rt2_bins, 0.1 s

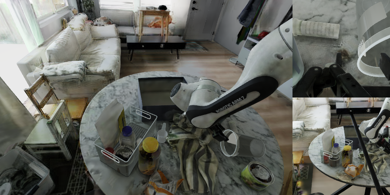R 431 -142 50, -60 -52 -61, -66 75 0, 59. Camera 370 431 585, 58 -53 -62, -65 -76 5

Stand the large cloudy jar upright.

0 128 128 128 128 128 128 88
